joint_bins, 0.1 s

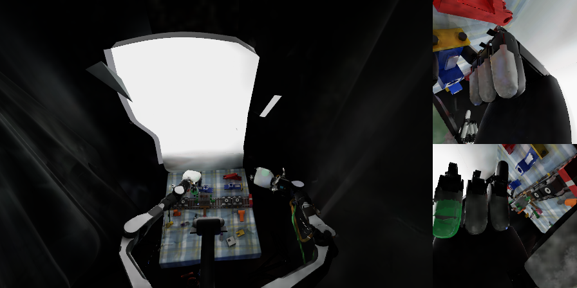R joints -33 -57 99 -65 56 -35, 566 -281 121, 5 22 -97, -47 -85 -22, 90, tips 48 137 67, 57 20 76, 27 85 -6, 44 78 -15, 57 75 -29. L joints 24 -90 101 97 8 -48, 588 76 17, -11 -63 -77, 98 -18 1, 26, tips 38 -98 72, 42 -49 78, 19 -77 4, 34 -75 -9, 48 -74 -22. Camera -47 -45 1183, 64 0 -77, -3 -100 -3

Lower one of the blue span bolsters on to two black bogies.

128 128 128 128 128 128 255 128 128 128 128 128 128 128 128 128 128 128 128 128 128 128 122 131 123 94 131 164 28 128 128 128 128 128 128 128 128 128 128 128 128 128 128 128
